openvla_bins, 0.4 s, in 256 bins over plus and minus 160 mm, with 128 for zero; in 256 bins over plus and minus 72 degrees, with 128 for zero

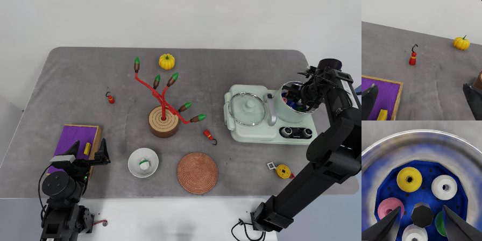R 476 -85 798, 13 11 99, 91 38 -16, 45. L -310 78 666, 3 -78 63, 98 -9 -16, 91. Camera 770, 4 -46 -89

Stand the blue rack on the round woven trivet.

128 128 128 128 128 128 0 128 128 128 128 128 128 254
